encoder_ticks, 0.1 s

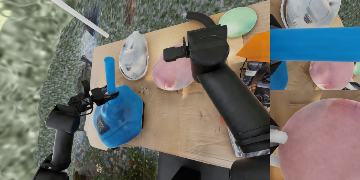R joints -38 -14 45 -62 44 24 80, 503 -130 105, -3 13 -99, 100 8 -2, 23. L joints 19 35 5 -121 2 47 -46, 381 286 175, 48 -46 -75, -68 -73 2, 46. Camera 298 -203 708, 13 55 -82, 9 -83 -54
1614,1885,2558,1344,2551,2321,2962,23,2263,2449,2107,671,2072,2588,1525,46

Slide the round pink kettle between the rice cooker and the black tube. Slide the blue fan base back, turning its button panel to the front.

1596,1941,2533,1395,2561,2430,2940,0,2262,2453,2168,719,2087,2560,1511,1
